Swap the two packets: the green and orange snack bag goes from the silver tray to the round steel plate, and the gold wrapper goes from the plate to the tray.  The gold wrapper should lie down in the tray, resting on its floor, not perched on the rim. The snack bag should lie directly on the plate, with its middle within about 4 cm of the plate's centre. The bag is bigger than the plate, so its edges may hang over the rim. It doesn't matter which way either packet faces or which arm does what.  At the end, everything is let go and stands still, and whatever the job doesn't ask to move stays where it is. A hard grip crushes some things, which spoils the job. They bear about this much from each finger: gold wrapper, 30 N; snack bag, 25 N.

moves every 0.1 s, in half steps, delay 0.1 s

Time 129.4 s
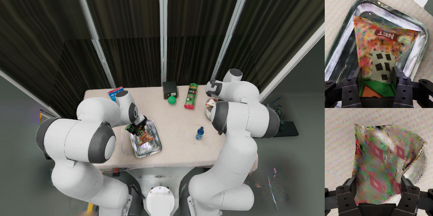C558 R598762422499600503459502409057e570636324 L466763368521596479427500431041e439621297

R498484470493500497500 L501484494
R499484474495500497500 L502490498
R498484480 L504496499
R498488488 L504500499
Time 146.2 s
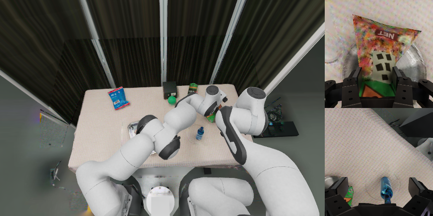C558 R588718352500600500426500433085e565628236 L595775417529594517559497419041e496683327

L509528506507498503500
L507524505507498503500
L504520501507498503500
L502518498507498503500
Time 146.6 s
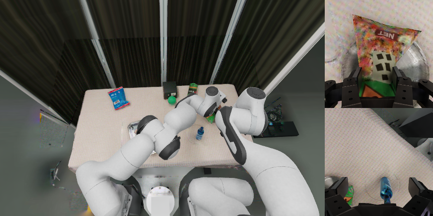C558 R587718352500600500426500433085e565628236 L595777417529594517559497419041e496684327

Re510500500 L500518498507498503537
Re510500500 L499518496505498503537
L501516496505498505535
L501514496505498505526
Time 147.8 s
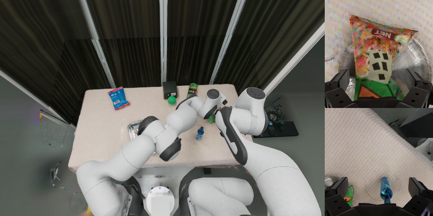C558 R587718352500600500425500433085e566628236 L595779416527594521560501420078e497685326

hold
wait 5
L502480500
L502460500
L502420500
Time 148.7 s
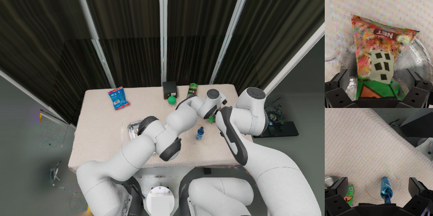C558 R587718352500600500425500433085e566628236 L595779417527594521560501420078e497684326

L500384498
L495366495
L488362490494500503500
L483390485495500505500
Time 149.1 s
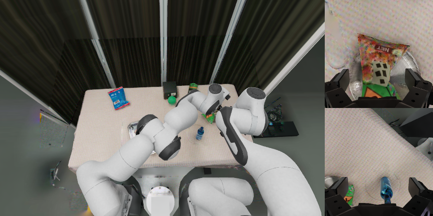C558 R587718352500600500425500433085e566628236 L597764419530593523560501420078e496679326

L481422483493500505500
L478462482493500507500
L478490482493500507500
L481502483495500505500
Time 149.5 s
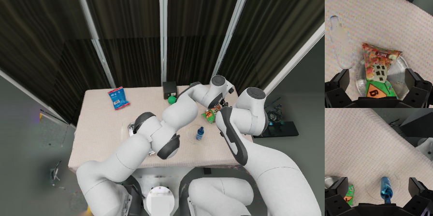C558 R587718352500600500425500433085e566628236 L597751419530593522559500420078e494672324

L481504483495500505500
L483502485495500505500
L485496486
L490492490
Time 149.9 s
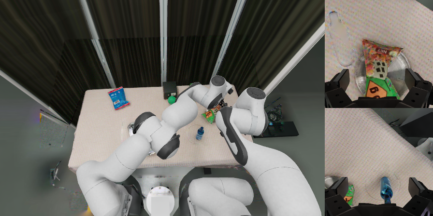C558 R587718352500600500425500433085e566628236 L596753418528594521560500420078e494672324

L494492491
L497496494
hold
hold
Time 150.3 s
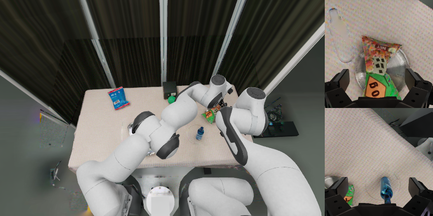C558 R587718352500600500425500433085e566628236 L595751417527594520560500420078e494670324

L502504502
L503502504
L503500504
L503500504
L503500504
L503500504
L503500504
L503500504
L503500504
L503500504
L503500504
L505500503
L505500503
L505500503
L505502503
L503502504
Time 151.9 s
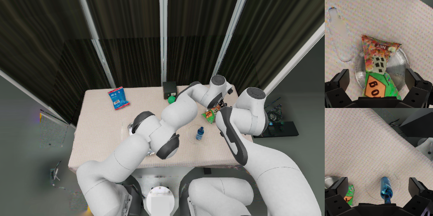C558 R587718352500600500425500433085e566628236 L595751417527594520560500420078e494669324

L502504502
L502504502
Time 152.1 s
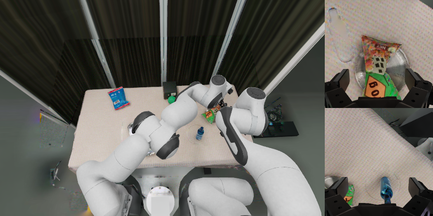C558 R587718352500600500425500433085e566628236 L595751417527594520559500420078e494669324

done
